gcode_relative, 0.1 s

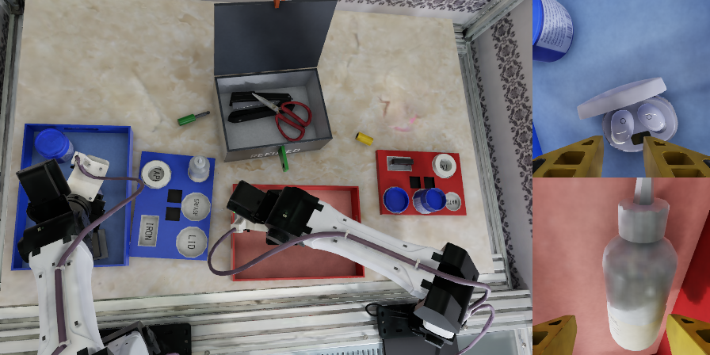R 241 7 52, 16 -23 -96, 98 -3 17, 56. L 290 416 54, 39 12 -91, -29 -92 -25, 23. Camera 153 202 860, 20 -19 -96, -5 -98 19

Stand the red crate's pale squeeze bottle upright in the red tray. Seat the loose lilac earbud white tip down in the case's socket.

T1 G91 G1 X0.3 Y-0.5 Z-1.4 A0.1 B0.3 C0.2 S57.1
T2 G91 G1 X0.2 Y0.2 Z-0.4 A0.0 B0.0 C0.0 S21.7
